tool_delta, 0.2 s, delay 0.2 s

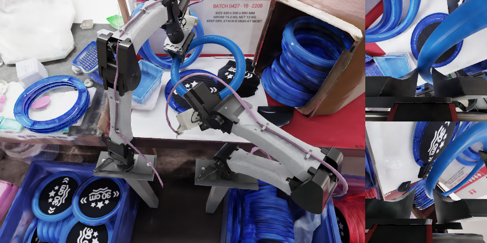R 106 589 442, 2 72 69, -39 -63 67, 52. L -32 565 661, 23 93 29, 85 -4 -53, 37. Camera 762, -2 84 54, 100 3 0

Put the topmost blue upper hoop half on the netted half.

R505481545499513507481 L503467513487497496463
